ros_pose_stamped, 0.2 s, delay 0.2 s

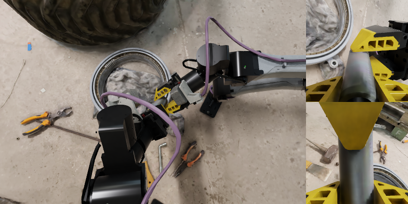R 184 -102 238, 46 84 -29, 87 -35 35, 33. L 184 -61 277, 0 -70 -71, -49 -62 61, 33. Camera 158 -4 723, 10 -18 -98, -87 -50 0
right_pose: {position: {x: 0.1838, y: -0.1017, z: 0.2379}, orientation: {x: -0.601, y: -0.530, z: -0.561, w: 0.206}}
right_gripper: {position: 0.0332}
left_pose: {position: {x: 0.1836, y: -0.0605, z: 0.2772}, orientation: {x: 0.896, y: -0.232, z: 0.095, w: 0.367}}
left_gripper: {position: 0.0334}

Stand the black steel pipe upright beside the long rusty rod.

right_pose: {position: {x: 0.1744, y: -0.1102, z: 0.2400}, orientation: {x: -0.596, y: -0.537, z: -0.557, w: 0.216}}
right_gripper: {position: 0.0588}
left_pose: {position: {x: 0.2028, y: -0.0471, z: 0.2670}, orientation: {x: 0.904, y: -0.232, z: 0.107, w: 0.342}}
left_gripper: {position: 0.0000}
